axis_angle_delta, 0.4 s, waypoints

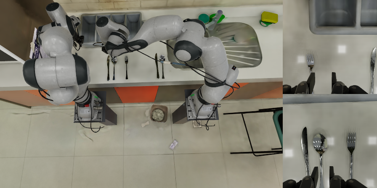R 307 216 154, 0 0 -100, -1 -100 0, 23. L 361 459 203, -1 0 -100, 1 -100 0, 32. Camera -291 13 1241, 26 1 -96, -2 -100 -1

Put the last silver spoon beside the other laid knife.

right position: 0.1 -0.1 0.6; rotation: -0.11 0.96 0.27 0.5
left position: 0.0 0.0 0.0
